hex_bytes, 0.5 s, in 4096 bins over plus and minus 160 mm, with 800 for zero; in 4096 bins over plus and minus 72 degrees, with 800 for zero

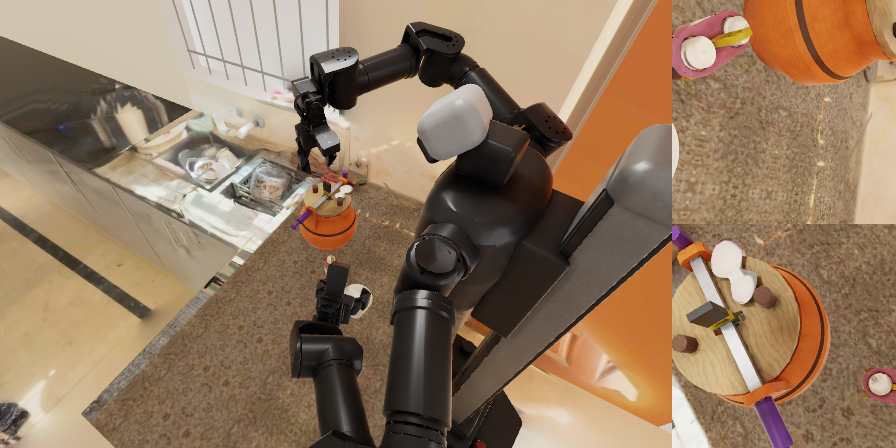R -54 650 795, 5 98 18, -90 12 -41, 50. L 29 839 519, 24 56 79, 96 0 -29, 83. Camera 987, 0 75 66, 100 0 0

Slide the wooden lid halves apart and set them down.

65A7CCAD16B877151E859D375C9B0795B84071669C
